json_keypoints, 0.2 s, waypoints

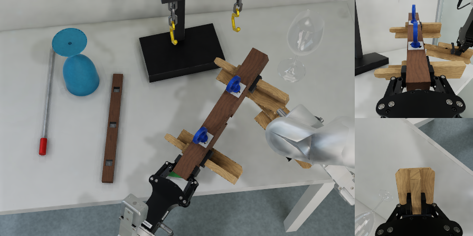R 486 -217 125, 31 -22 -92, -55 75 -37, 14. L 441 18 131, 75 -62 21, -65 -76 9, 34. Camera 93 53 1040, 45 -2 -89, -5 -100 0
{"right": {"points": [448.0, -190.1, 236.0, 495.2, -229.7, 131.6, 476.5, -204.3, 119.0]}, "left": {"points": [350.9, 93.0, 105.7, 424.0, -2.0, 133.2, 459.0, 38.7, 128.4]}}

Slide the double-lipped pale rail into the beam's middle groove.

{"right": {"points": [453.2, -180.3, 236.1, 501.0, -212.4, 130.3, 487.7, -199.7, 122.3]}, "left": {"points": [360.3, 67.4, 97.4, 446.9, -11.5, 125.2, 459.1, 4.3, 124.8]}}
